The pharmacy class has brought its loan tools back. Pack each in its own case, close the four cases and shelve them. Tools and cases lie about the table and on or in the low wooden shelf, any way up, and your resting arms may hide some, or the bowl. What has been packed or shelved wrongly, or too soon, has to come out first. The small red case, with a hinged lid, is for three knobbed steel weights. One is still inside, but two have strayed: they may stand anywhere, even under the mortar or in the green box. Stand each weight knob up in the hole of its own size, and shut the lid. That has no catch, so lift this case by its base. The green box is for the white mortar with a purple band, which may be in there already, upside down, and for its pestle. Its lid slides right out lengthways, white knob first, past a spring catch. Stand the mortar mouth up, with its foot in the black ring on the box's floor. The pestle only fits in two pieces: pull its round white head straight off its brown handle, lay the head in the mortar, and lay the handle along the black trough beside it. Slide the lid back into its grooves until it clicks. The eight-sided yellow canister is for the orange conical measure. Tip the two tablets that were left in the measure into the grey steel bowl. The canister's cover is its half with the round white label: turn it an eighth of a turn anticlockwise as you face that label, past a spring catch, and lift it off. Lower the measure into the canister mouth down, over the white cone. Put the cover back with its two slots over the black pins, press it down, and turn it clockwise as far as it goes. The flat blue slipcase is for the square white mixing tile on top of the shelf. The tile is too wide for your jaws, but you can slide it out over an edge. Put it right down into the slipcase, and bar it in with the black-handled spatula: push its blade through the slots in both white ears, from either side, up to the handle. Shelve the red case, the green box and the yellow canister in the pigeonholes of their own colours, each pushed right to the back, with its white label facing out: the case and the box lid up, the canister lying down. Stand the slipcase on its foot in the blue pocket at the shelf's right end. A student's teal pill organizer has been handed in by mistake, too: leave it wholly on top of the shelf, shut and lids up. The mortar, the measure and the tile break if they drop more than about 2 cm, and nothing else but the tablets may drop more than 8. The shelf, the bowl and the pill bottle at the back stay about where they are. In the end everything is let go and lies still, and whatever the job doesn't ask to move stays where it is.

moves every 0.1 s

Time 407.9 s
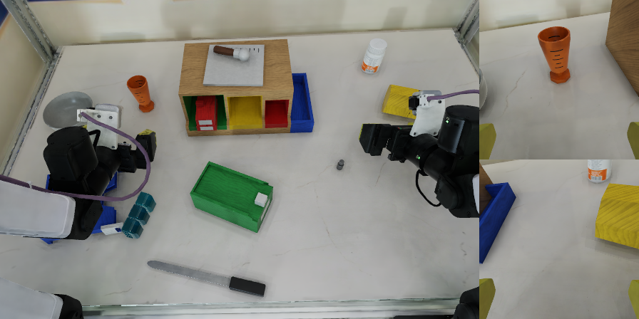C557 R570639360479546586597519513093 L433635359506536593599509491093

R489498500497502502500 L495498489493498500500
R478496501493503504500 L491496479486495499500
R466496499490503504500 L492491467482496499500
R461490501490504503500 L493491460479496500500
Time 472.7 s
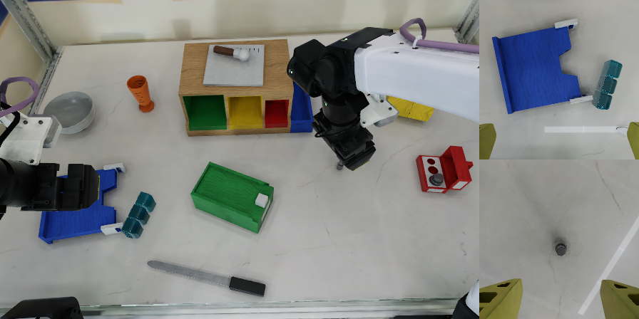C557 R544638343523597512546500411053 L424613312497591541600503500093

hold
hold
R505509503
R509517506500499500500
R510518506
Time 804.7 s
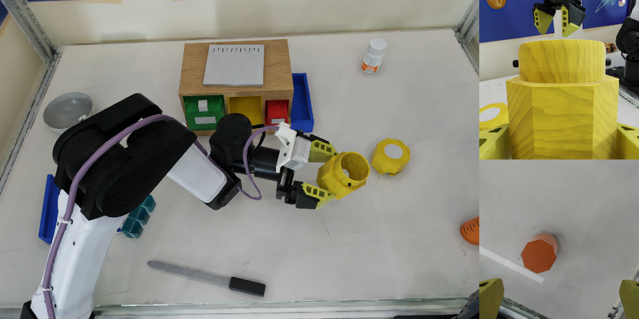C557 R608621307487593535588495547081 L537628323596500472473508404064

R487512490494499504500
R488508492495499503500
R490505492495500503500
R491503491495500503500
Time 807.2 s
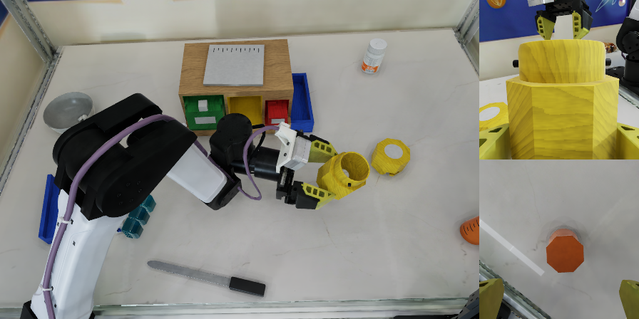C557 R603625304477594526576501565081 L537628323596500473473508404064

R502504503500496500500
R502504503500497500500
R502504503
R502504503
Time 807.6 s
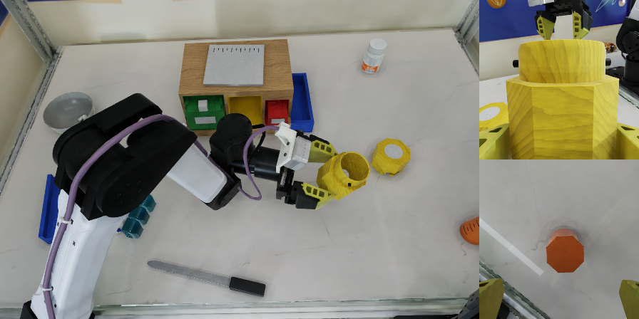C557 R603626304477594526575501566080 L537628323596500473473508404064

R502503503
R502503503
R502502503
R502501503
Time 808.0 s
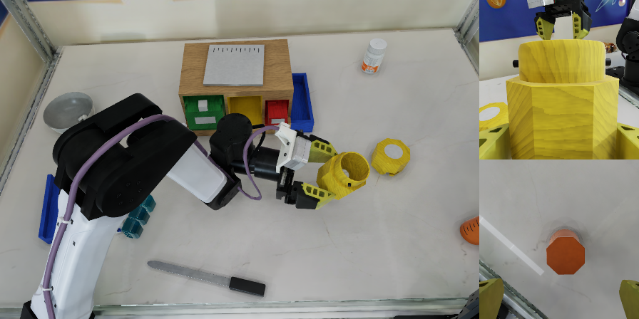C557 R603626304476594524574502567080 L537628323596500473473508404064

R502500502
hold
hold
hold
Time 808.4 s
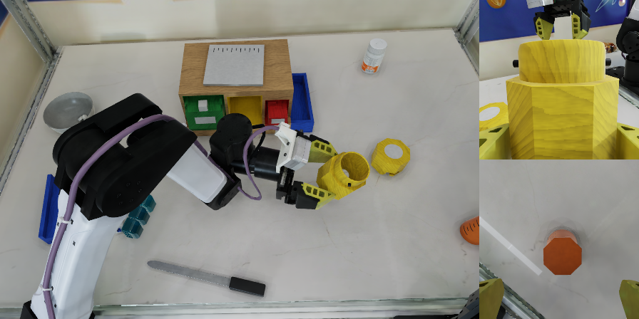C557 R604626304476594525574500568080 L537628323596500473473508404064

hold
R498509503
R496515505
R495519506
R498514506
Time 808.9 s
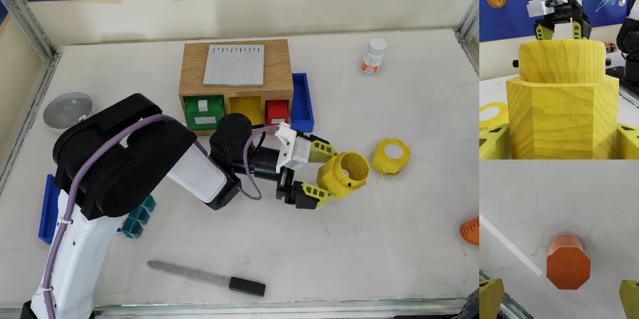C557 R602631305475594524572502570080 L537628323596500473473508404064

R500511507501503499500
R501509506501503499500
R500509505
R500507504500503500500
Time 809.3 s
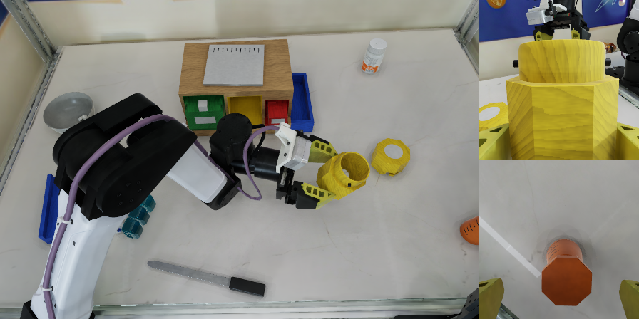C557 R601634306476594524572501569080 L537628323596500473473508404064

R500507504
R500507504
R500506503
R501505503500502500500
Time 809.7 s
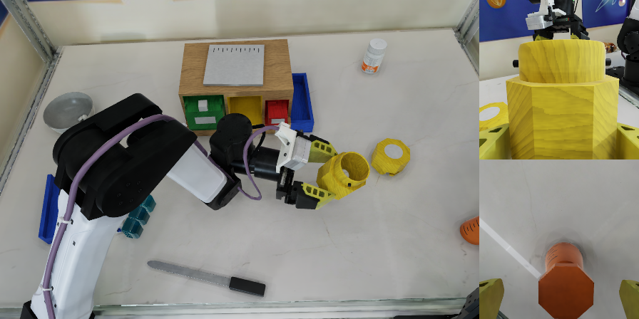C557 R601637307476594524572501569080 L537628323596500473473508404064

R501503502
R501501501
hold
hold
hold
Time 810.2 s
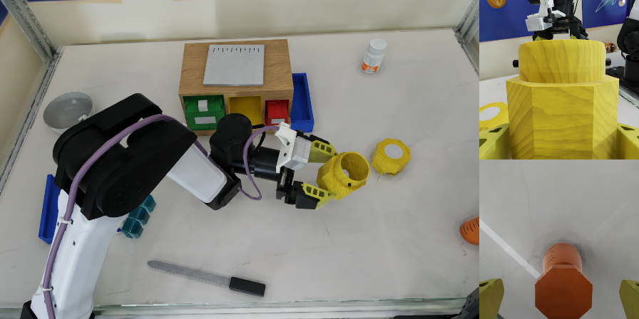C557 R601637307476594525572500569080 L537628323596500473473508404064

R500500501500502500460
R500500501500501500460
R500500500500501500460
R500500500500500500460
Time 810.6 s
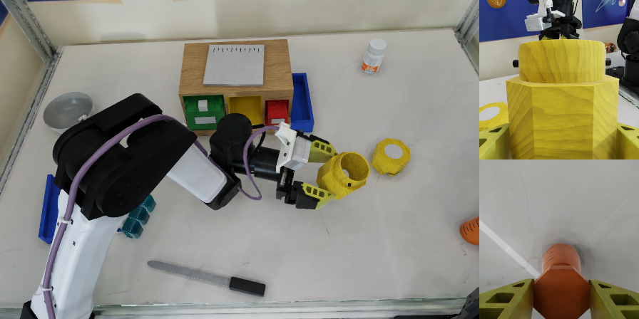C557 R601637307476594525573500568036 L537628323596500473473508404064

R500500500500500500465
R500500500500500500465
R500500500500500500465
R498483498501498500490
R497466497501497500490
R493450498502495500490
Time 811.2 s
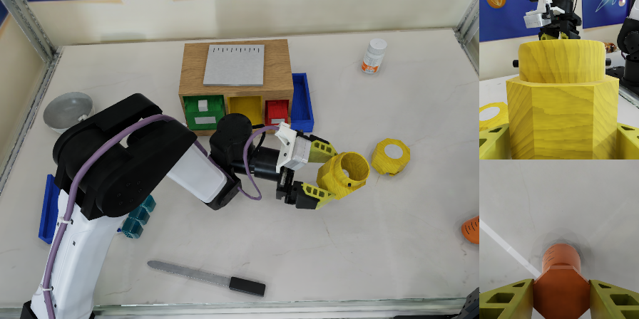C557 R601633308476594525573500568036 L537628323596500473473508404064

R489440498503494501490
R478438497506492501490
R469438497508491501490
R459438499513490500490
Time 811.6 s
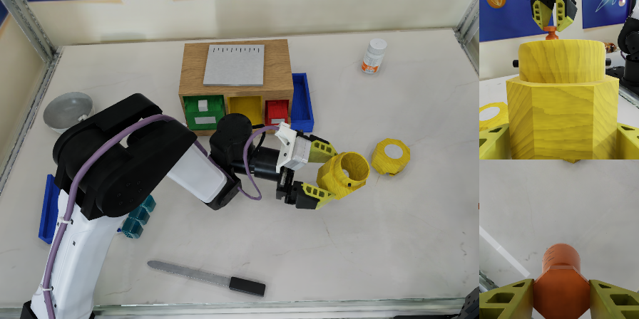C557 R599616310480593531568491573036 L537628323596500473473508404064

R453437502517490499490
R445443503518491503490
R441448505516491506490
R444460505509493510490
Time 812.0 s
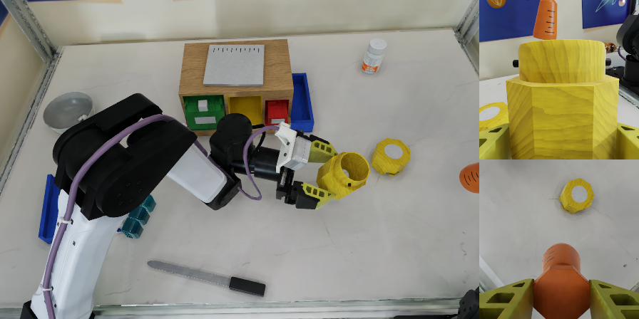C557 R582600312476587543556476580036 L537628323596500473473508404064

R450467506504494512490
R456472506500496513490
R457475506497495512490
R455477507494494512490
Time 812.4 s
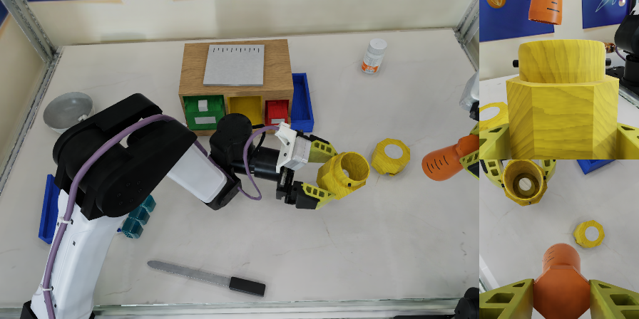C557 R568593313464585540549481585036 L537628323596500473473508404064

R455479507492493511490
R455481507494490511490
R458483506498489510490
R463483504502488510490
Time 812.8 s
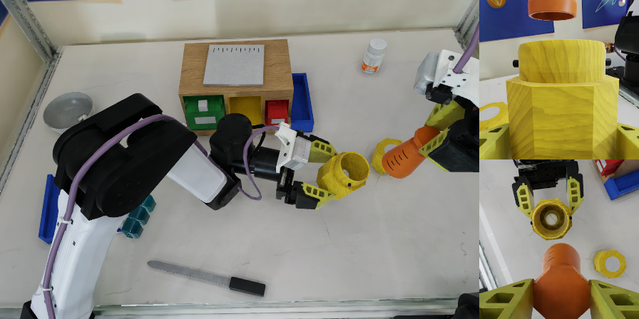C557 R556592316455585527540493591036 L537628323596500473473508404064

R472482505504491509490
R477487509506491509490
R480491511507491510490
R483492511507492509490
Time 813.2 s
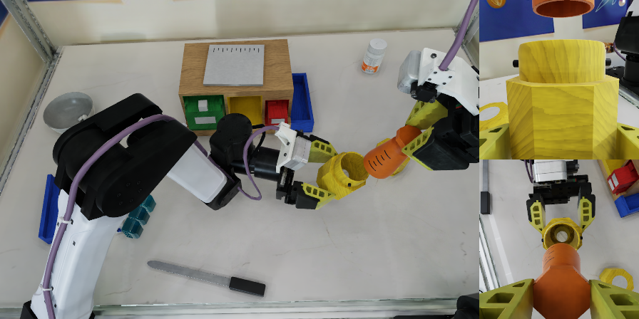C557 R549592316448583522533496594036 L537628323596500473473508404064

R486498509506493507490
R488501508505495505490
R489502508505496504490
R491499508506497504490
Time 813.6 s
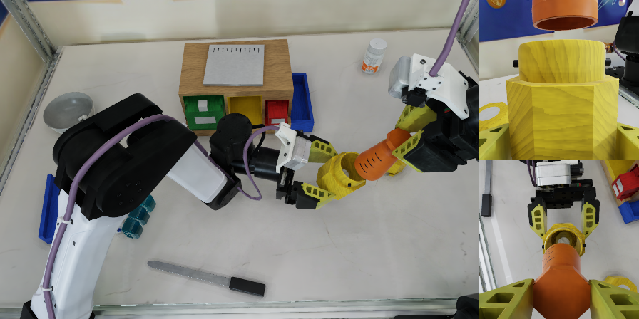C557 R548594317446582520531496595036 L537628323596500473473508404064

R492498508506497504490
R492499507505497504490
R492499506505497504490
R492497505505497504490
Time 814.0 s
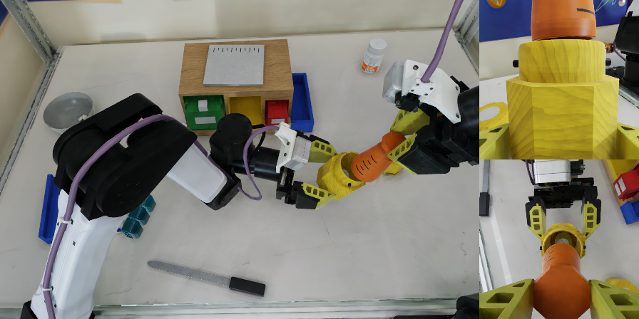C557 R547597317446582520530497595036 L537628323596500473473508404064

R493494505505498504490
R493491505506498504490
R494491505505498504490
R494491504505498504490
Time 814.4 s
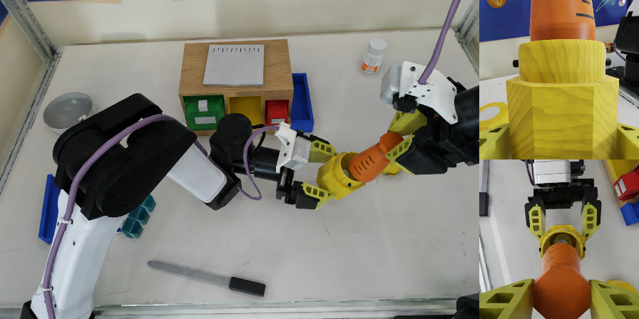C557 R546597318446582520529496596036 L537628323596500473473508404064

R495492504505499504490
R495492503504499503490
R497493502504499503490
R498495500502499502490
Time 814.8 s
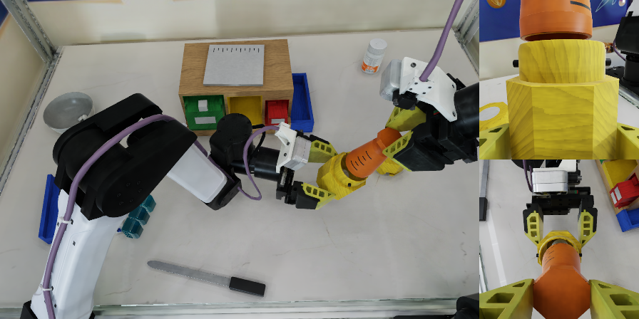C557 R545596319444580522528494596036 L537628323596500473473508404064

R499497500
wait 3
L500498501
L501497502
L501497502
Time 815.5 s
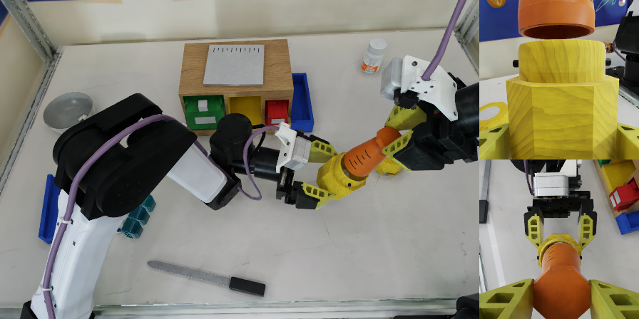C557 R545595318443579522528493596036 L537629323596500473473508404064

L501497501
L501496501
L501496501
L501496501
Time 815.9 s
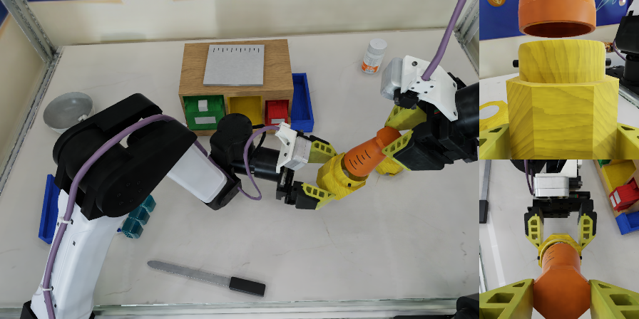C557 R545595318443579522528493596036 L537629323596500473473507404064

L501495502
L501495501
L501495501
L501495501
L501495501
L501495501
L501495501
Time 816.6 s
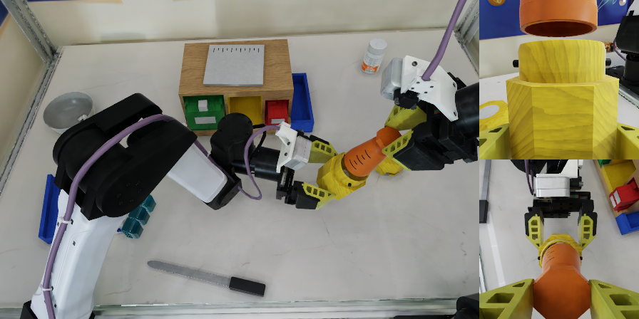C557 R545595318443579522528493596036 L537629323596500473473507404064

L500496501
L500496501
L500497500
L500497500
L500497500
L500497500
L500497500
L500498500
L500497500
L500497500
L500498500
L500498500
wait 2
L500498500
L500498501
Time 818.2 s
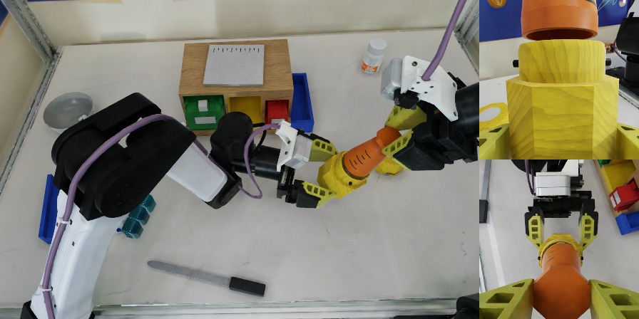C557 R545595318443579522528493596036 L537628323596500473473508404064

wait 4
R500502500
R499503501
R499506501
R499508501
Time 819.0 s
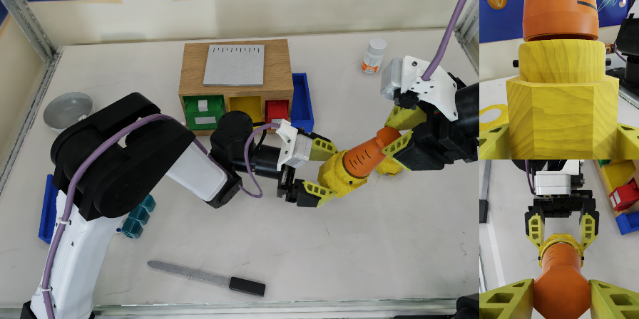C557 R545595318443579522528493596036 L537627323596500473473508404064

R499508501
R499505502
R499503502
R499503501
